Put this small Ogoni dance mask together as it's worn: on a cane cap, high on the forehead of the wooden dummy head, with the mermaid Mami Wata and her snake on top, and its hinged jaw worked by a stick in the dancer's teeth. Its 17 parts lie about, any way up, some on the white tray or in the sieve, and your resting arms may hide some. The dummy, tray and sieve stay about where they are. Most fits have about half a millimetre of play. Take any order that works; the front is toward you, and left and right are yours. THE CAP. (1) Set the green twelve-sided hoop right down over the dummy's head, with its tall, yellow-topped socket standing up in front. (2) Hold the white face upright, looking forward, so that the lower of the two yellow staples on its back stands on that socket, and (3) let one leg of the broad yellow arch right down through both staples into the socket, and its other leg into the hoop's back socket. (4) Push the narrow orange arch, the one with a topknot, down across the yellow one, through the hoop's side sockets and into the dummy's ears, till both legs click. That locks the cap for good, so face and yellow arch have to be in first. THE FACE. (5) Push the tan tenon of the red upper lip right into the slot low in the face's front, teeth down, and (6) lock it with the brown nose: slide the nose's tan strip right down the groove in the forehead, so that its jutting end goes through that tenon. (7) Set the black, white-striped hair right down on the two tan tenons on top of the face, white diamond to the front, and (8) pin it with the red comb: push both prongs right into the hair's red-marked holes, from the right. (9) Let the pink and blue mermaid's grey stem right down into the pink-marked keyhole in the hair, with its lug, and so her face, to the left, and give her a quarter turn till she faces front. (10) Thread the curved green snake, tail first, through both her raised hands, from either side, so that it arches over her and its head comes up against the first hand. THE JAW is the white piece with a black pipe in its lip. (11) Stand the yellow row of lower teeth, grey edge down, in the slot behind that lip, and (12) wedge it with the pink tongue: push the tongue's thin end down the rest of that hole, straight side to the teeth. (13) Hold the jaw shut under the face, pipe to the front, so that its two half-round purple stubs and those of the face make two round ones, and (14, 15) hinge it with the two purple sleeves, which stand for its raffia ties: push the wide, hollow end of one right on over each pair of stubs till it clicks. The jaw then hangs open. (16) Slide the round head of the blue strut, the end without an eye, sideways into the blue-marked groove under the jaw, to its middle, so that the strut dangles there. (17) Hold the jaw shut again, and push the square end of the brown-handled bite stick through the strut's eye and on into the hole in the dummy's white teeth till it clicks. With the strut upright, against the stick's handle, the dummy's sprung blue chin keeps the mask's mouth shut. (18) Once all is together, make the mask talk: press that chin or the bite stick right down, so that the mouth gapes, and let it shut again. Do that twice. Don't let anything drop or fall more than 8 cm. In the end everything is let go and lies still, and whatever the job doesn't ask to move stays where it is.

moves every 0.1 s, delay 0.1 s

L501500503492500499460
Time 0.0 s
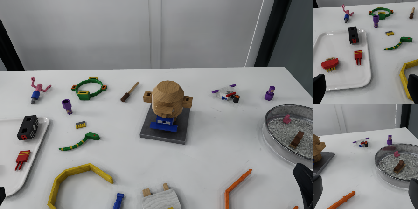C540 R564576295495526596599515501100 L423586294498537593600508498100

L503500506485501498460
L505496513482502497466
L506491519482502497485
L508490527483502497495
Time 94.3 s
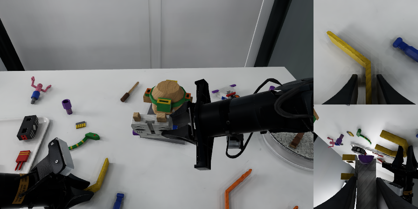C540 R505575326420550534486539409020 L463615308566566536548501412017

L500500499500500500494
hold
hold
hold
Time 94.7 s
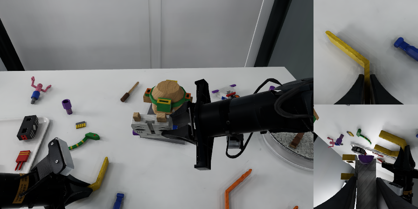C540 R505575326420550534486539409020 L462615309566566537548501412006

L500500498500500499490
hold
hold
hold
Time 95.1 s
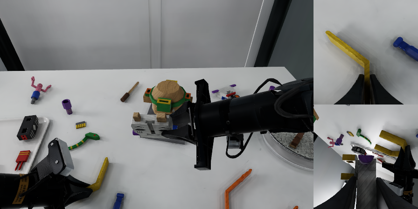C540 R505575326420550534486539409020 L463615308566566536548501412006

hold
hold
hold
hold
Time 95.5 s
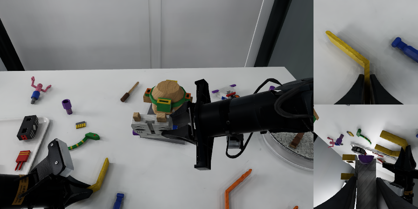C540 R505575326420550534486539409020 L463615308566566536547501412006

hold
R501494505495501503490 L499490502501497501495
R502487510491502506490 L499481503502495501495
R505480521487503509490 L498471510503488500495
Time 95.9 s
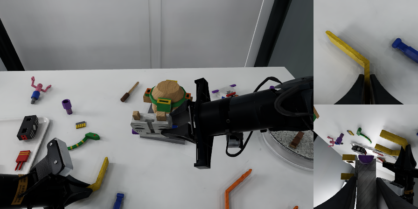C540 R505573327420549533486538408020 L463613309566565538549502413006

R508479529485503509490 L498467514505484500495
R509483536485503507490 L500467519504482498495
R509488538486503505490 L501467523503481496495
R508494533488503503490 L502471523503483495495
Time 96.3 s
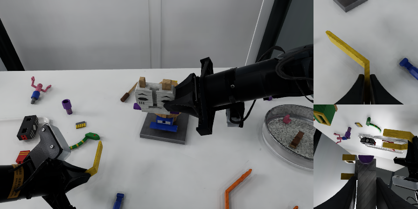C540 R507565337416545530479523405020 L463604313559563550562505421006

R508503531487502502490 L505468527503484493495
R507510530486502502490 L507465530503484491495
R506512525487502501490 L507467527502486492495
R504517515490501500490 L509466528502486491495
